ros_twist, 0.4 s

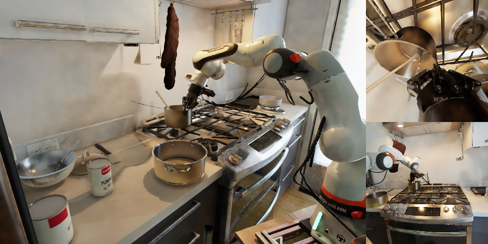R 699 285 146, -9 48 -87, -98 -21 -2, 7. Camera -367 687 481, 89 -33 -33, -34 -94 1

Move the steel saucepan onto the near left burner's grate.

twist: {linear: {x: -0.002, y: -0.001, z: 0.036}, angular: {x: 0.00, y: -0.03, z: 0.01}}
gripper: {position: 0.000}
